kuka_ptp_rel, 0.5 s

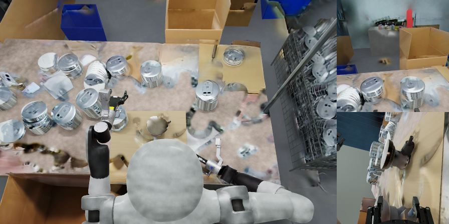R joints -2 61 -57 -98 109 -6 34, 310 -109 78, 59 79 -16, 14 -29 -95, 56. L joints -12 15 1 -115 -16 52 -3, 563 223 312, 94 -16 -29, -17 -98 -1, 69. Camera -34 -21 1328, 42 0 -91, -5 -100 -2

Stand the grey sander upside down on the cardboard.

R: PTP_REL {A1 -0.34, A2 4.61, A3 1.44, A4 -1.69, A5 2.76, A6 1.41, A7 1.86}
R: GRIP(56.0)
